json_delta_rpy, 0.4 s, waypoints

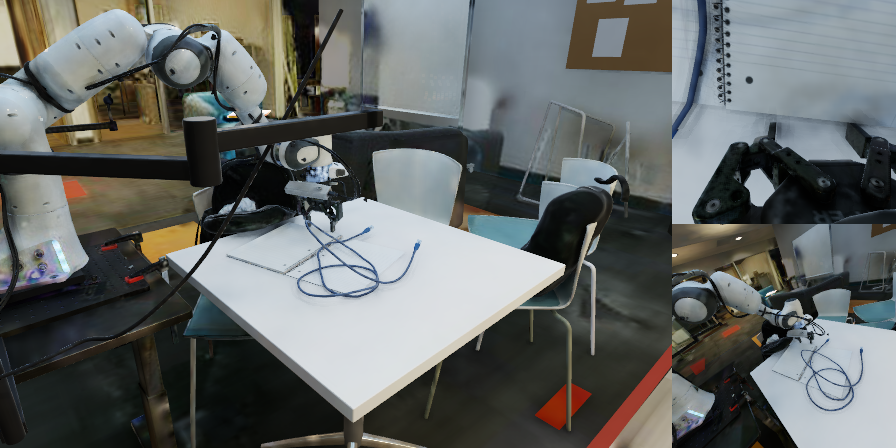R 705 -71 3, 6 3 -100, -41 91 0, 79. Camera -108 -1094 534, 60 71 -37, 76 -65 -1

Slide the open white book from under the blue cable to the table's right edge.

{"arm": {"position": {"x": -57.5, "y": -8.6, "z": -18.0}, "rotation": {"roll": -1.2, "pitch": 2.5, "yaw": 4.7}}}
